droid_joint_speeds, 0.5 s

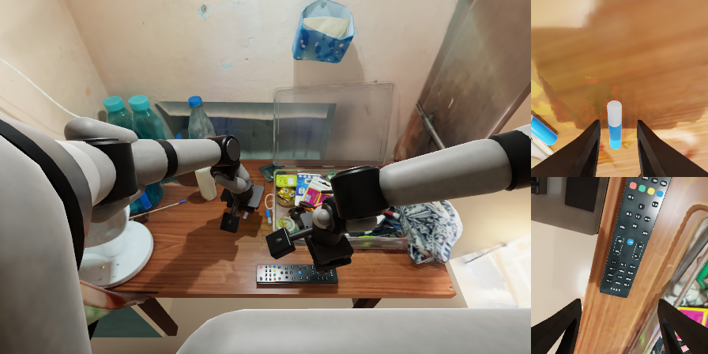R joints -69 37 -96 -122 14 60 -35, 329 -51 113, 0 0 -100, 97 25 0, 62. L joints -53 20 -72 -60 -88 -47 -22, 524 113 16, 16 -5 -99, 28 96 0, 29. Torso joints 705. Base. Camera 65 61 619, 70 -1 -72, -1 -100 0

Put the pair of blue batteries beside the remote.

[0.00, 0.00, 0.00, 0.00, 0.00, 0.00, 0.00, 0.31, 0.00, -0.01, 0.00, 0.00, -0.01, 0.01, 0.00, 0.69, 0.000, 0.000, 0.000, 0.000]
